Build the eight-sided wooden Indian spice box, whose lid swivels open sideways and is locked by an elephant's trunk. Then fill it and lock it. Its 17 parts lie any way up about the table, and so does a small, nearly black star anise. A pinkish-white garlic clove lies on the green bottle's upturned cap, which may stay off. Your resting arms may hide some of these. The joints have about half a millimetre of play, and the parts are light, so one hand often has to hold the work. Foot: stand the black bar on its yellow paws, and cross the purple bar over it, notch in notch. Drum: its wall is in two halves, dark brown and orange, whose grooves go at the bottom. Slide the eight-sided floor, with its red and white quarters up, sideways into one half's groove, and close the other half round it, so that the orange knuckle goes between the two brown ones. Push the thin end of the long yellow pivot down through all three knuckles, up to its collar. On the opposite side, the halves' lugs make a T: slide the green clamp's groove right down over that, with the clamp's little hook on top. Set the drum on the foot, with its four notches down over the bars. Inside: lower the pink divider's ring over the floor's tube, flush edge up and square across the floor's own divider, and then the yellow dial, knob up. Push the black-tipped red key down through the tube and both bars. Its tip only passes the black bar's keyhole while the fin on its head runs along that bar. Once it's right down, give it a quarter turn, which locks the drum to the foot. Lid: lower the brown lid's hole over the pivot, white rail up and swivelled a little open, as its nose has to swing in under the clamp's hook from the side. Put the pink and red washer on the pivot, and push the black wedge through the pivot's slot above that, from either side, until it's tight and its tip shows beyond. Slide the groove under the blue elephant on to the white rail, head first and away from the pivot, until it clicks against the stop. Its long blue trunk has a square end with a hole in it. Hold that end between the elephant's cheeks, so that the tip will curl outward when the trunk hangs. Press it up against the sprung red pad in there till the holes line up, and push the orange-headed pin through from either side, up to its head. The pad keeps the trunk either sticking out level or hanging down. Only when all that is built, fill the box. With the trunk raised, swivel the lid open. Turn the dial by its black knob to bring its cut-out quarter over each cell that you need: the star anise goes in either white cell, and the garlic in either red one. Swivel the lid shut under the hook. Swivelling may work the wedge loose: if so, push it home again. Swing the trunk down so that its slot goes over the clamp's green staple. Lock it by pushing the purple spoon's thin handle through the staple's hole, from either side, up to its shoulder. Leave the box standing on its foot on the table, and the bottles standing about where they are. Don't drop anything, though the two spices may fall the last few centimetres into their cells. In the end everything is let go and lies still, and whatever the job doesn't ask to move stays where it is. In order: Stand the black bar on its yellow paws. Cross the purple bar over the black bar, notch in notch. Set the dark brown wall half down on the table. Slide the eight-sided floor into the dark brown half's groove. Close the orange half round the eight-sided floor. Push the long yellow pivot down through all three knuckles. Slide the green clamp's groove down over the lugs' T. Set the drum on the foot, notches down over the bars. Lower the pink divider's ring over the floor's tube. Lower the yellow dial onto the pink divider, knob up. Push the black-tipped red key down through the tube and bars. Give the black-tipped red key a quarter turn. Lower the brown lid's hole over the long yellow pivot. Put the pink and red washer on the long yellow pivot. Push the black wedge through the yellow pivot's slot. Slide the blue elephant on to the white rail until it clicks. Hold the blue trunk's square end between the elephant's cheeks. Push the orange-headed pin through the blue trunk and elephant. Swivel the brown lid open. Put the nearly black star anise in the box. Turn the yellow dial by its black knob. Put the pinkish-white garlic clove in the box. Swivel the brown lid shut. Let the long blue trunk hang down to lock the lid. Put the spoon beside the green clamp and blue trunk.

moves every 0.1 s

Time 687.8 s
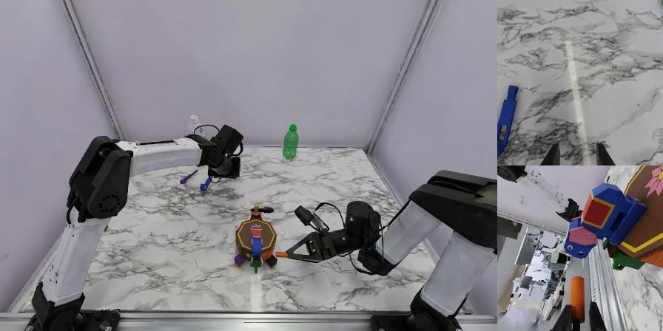C540 R526637330403508478499593537011 L484643411514579559599493486031

L462510517486506512500
L466507514488506510500
L463508512487506509500
L463508507487506508500
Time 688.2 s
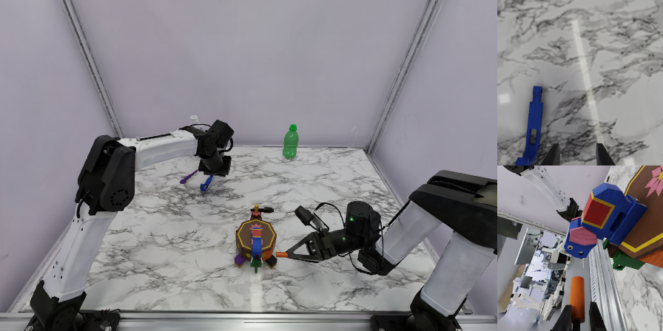C540 R526637330403508478499593537011 L474648415509588547598500481031

L467505507488506506500
L472502506490505505500
L477502505492504503500
L481502504494503502500
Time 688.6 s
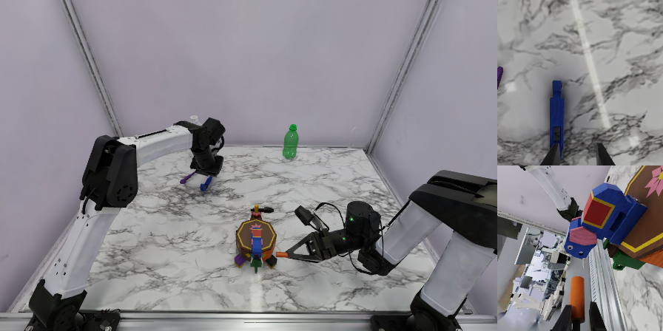C540 R526637330403508478499593537011 L467651416507593536597502476031

L484502505496502501500
L486500507497501501500
L487498509498501501500
L488497510
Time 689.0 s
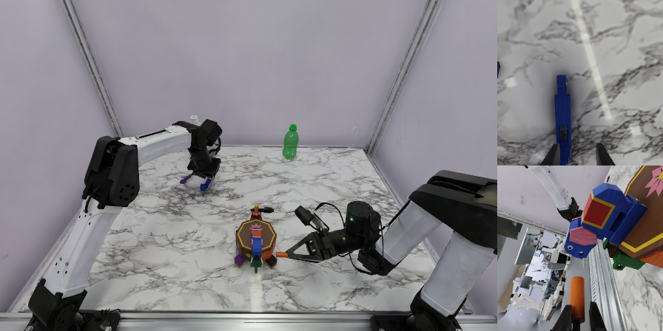C540 R526637330403508478499593537011 L465654416507595530596502473031

L487497509499500500500
L487498508499500500500
L489496508
L491495508
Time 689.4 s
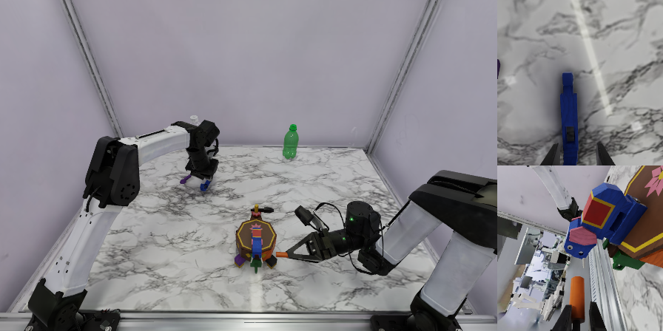C540 R526637330403508478499593537011 L463656416507596527596501471031

L493492508
L494491509
L494491509502498500500
L494491509502498500500
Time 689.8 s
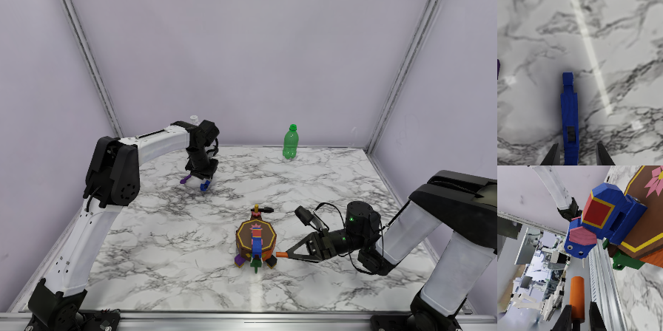C540 R526637330403508478499593537011 L462655416507596527596501471031

L494492508502498500500
L495496505
L496499501
hold
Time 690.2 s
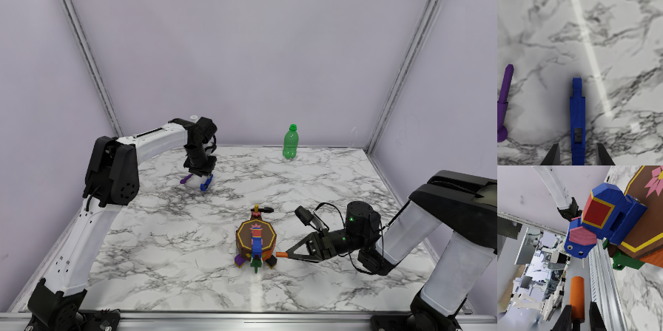C540 R526637330403508478499593537011 L461654418507596528596501472031

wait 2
L502508502
L503515504501500501500
L504520505501501502500
L504520506
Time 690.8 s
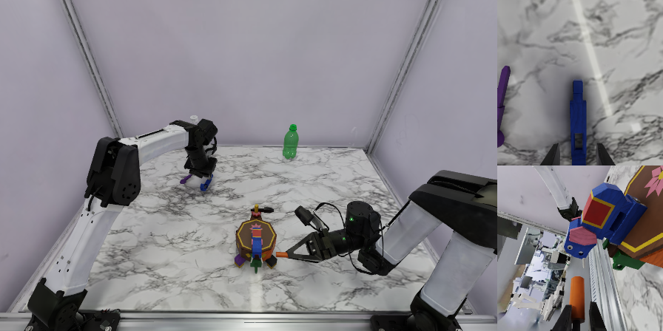C540 R526637330403508478499593537011 L461657418506596528596502472031

L504518506
L503513506
L503509507
L504508508
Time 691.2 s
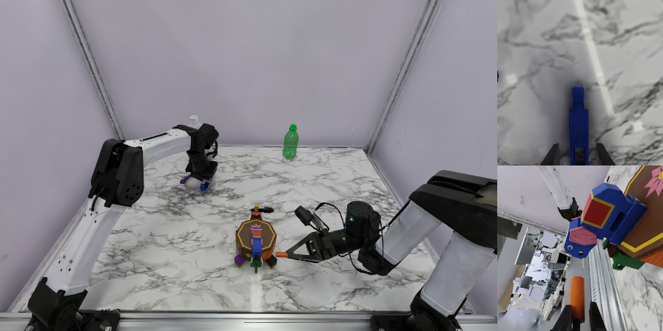C540 R526637330403508478499593537011 L461661419505596527596503472031

L503510507
L503512506
L503509506
L502505506
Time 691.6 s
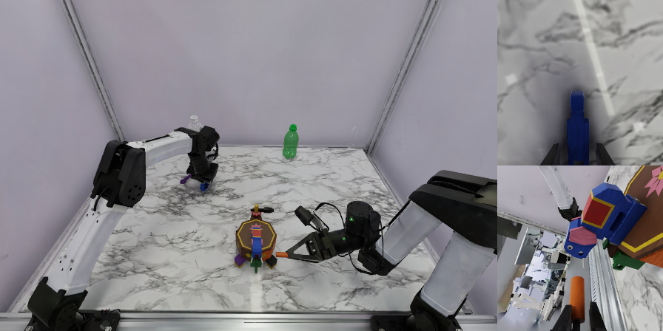C540 R526637330403508478499593537011 L461664419505596527596503472031

L502502505
L502501505
L502500504
L502501504
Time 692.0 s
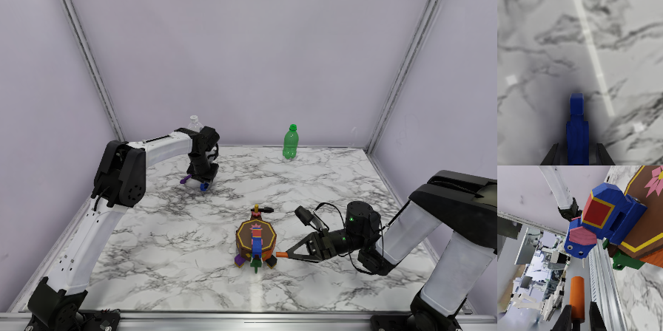C540 R526637330403508478499593537011 L461664420505596528596503472031

L501501503
L501501502
hold
L500502499
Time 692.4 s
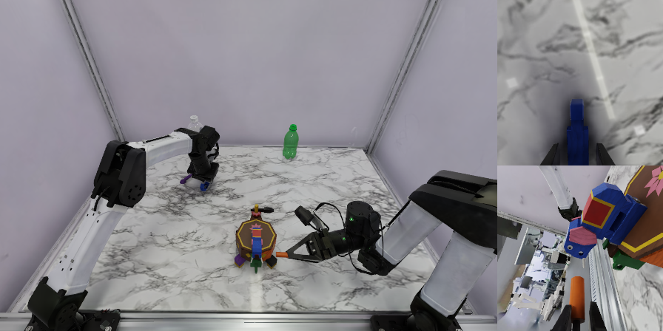C540 R526637330403508478499593537011 L462664421506595529596503472031

L500502498
L500502498
L500502498
L500502498
L500502498
L500502498
L500502498
L500502498499499500478
L500502498499499500478
L500502498499499500486
